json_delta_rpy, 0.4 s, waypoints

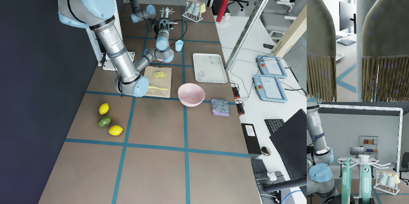R 407 63 360, 5 100 -8, 100 -5 0, 14. L 409 141 132, 47 -81 -36, -87 -50 0, 20. Camera 405 -1138 1005, -4 57 -82, 100 8 1

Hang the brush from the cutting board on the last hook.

{"right": {"position": {"x": 0.0, "y": 6.6, "z": 0.1}, "rotation": {"roll": -0.1, "pitch": 0.1, "yaw": 0.0}, "grip": 0.00}, "left": {"position": {"x": 0.0, "y": -0.1, "z": 0.0}, "grip": 0.00}}
